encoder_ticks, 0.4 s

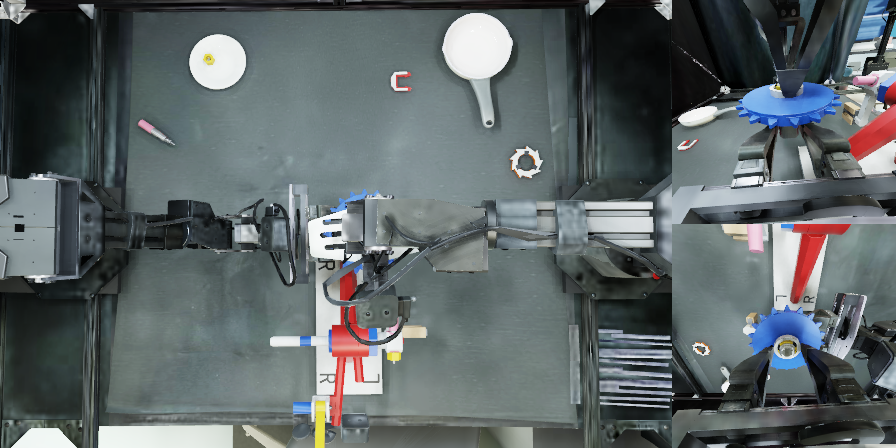R joints -2 14 -7 2 83 -94, 6 -41 168, -2 -1 -100, -6 100 -1, 40. L joints 1 26 44 0 -72 0, 8 -35 104, 0 -100 0, -100 0 0, 28. Camera -21 -3 832, 6 1 -100, 0 -100 -1
2029,2203,1969,2067,2988,976,40,2063,2342,2553,2052,1230,2047,28

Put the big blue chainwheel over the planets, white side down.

2029,2207,1980,2068,2970,1105,35,2065,2342,2552,2057,1230,2045,0
